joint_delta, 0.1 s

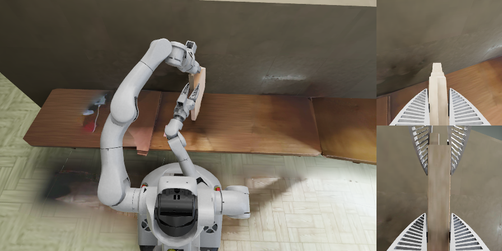R joints -43 19 -34 -105 -20 -33 -46, 674 -61 392, 94 -34 4, -34 -94 8, 44. L joints -67 7 95 -42 -153 66 47, 692 -61 495, 51 -26 -82, -35 -93 8, 39. Camera -99 -22 1349, 46 -1 -89, 2 -100 2

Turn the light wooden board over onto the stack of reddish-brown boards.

R510481491513529513481456 L496517530465495467489461
